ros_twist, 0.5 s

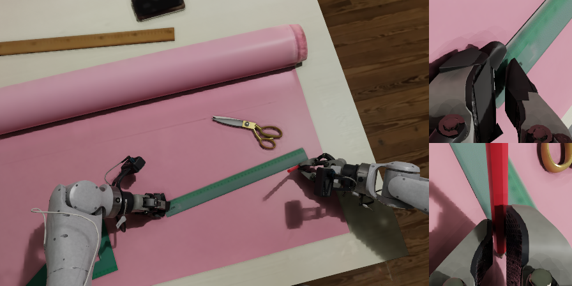R 448 -151 38, 52 74 -43, 85 -39 36, 7. L 462 222 13, -18 -72 -67, -19 -65 74, 0. Camera 284 147 1100, 27 -9 -96, -30 -95 0

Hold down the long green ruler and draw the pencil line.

right_twist: {linear: {x: 0.002, y: -0.016, z: 0.000}, angular: {x: 0.00, y: 0.00, z: 0.00}}
right_gripper: {position: 0.000}
left_twist: {linear: {x: -0.001, y: 0.001, z: 0.000}, angular: {x: 0.00, y: 0.00, z: 0.00}}
left_gripper: {position: 0.000}
